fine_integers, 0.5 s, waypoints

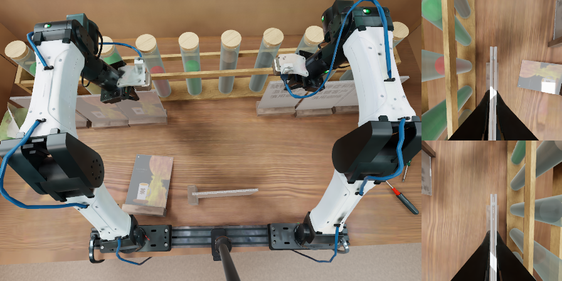R 407 -200 205, 2 39 -92, 100 5 4, 6. L 386 236 199, 3 -36 -93, -100 -4 -1, 6. Camera 62 27 786, 31 -1 -95, -2 -100 0
40746,-20003,20477,-19555,-20709,-4359,629,38577,23556,19946,20653,-19864,4024,595

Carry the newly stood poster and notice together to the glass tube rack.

41758,-19891,17319,-19527,-20328,-4032,0,39788,23560,17447,20470,-19766,4097,0
